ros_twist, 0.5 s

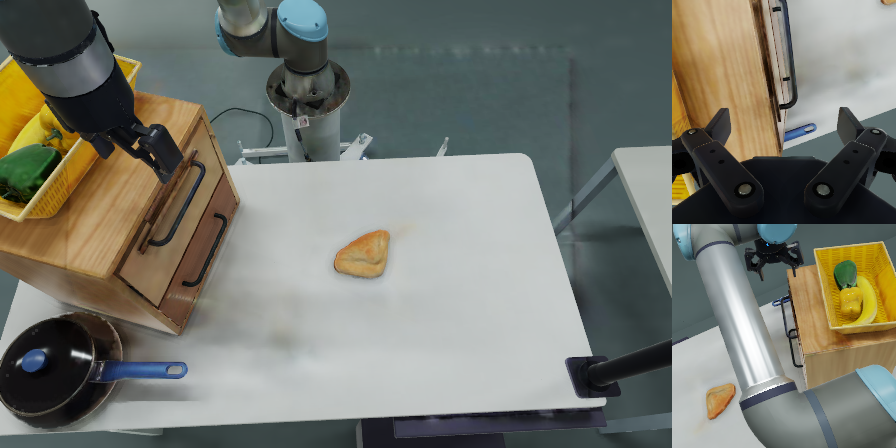R 609 113 427, -1 -7 -100, -6 100 -7, 88. Camera 787 497 887, -42 -22 -88, -45 89 -1

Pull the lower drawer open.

twist: {linear: {x: -0.144, y: 0.190, z: -0.006}, angular: {x: -0.09, y: -0.05, z: 0.04}}
gripper: {position: 0.088}
